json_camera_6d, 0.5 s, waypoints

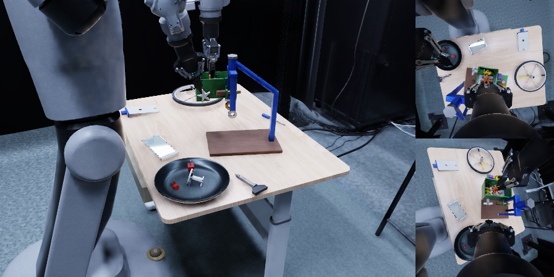R -20 -138 1062, 29 70 65, 94 -32 -8, 0. L 13 -207 1183, 2 88 48, -24 -46 86, 16. Camera 628, -1 -87 -49
{"right": {"position": [-0.020, -0.138, 1.062], "rotation": [-0.152, -0.640, 0.753, 0.944, -0.320, -0.081], "gripper": 0.000}, "left": {"position": [0.013, -0.207, 1.183], "rotation": [-0.971, 0.133, -0.197, -0.237, -0.460, 0.856], "gripper": 0.016}}

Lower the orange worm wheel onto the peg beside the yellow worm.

{"right": {"position": [-0.020, -0.138, 1.062], "rotation": [-0.153, -0.639, 0.753, 0.944, -0.321, -0.081], "gripper": 0.000}, "left": {"position": [0.014, -0.198, 1.186], "rotation": [-0.972, 0.128, -0.199, -0.235, -0.458, 0.857], "gripper": 0.000}}
